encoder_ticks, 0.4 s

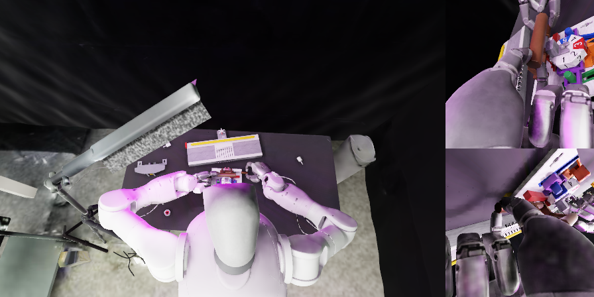R joints 43 -51 19 100 -100 -7 -25, 424 -89 32, 9 47 -88, -99 12 -4, 11, tips -40 -86 194, -40 -104 195, -26 -79 97, -5 -80 91, 14 -85 82. L joints 77 -55 -19 103 24 -18 -15, 393 62 90, 20 -98 -5, -1 5 -100, 17, tips -40 88 191, -40 116 192, -22 83 95, -3 85 90, 15 90 78. Camera 7 29 1301, 40 1 -91, 1 -100 -1
2534,1470,2263,3189,910,1963,1764,11,-40,-86,194,-40,-104,195,-26,-79,97,-5,-80,91,14,-85,82,2924,1419,1830,3223,2322,1844,1876,17,-40,88,191,-40,116,192,-22,83,95,-3,85,90,15,90,78

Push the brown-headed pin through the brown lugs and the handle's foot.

2535,1481,2261,3187,907,1963,1759,0,-40,-85,195,-40,-104,195,-26,-79,97,-5,-80,91,14,-85,82,2924,1419,1830,3223,2322,1844,1876,0,-40,88,191,-40,116,192,-22,83,95,-3,85,90,15,90,78
